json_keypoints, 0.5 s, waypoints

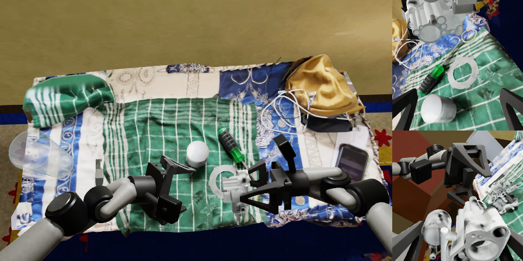R 395 -149 191, -4 100 -7, 67 -3 -74, 73. L 406 -31 149, 6 -86 -51, -82 25 -51, 89. Camera 270 -8 881, 35 -7 -93, -6 -100 5
{"right": {"points": [399.0, -269.0, 199.4, 363.3, -148.2, 225.7, 425.8, -150.5, 156.7]}, "left": {"points": [398.7, 72.2, 210.1, 361.3, -17.2, 120.8, 450.8, -44.0, 176.4]}}

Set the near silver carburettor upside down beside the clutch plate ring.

{"right": {"points": [392.9, -271.8, 188.0, 369.2, -151.9, 217.5, 417.0, -151.8, 159.0]}, "left": {"points": [402.1, 51.3, 175.5, 359.8, -68.8, 140.7, 444.3, -68.6, 211.2]}}
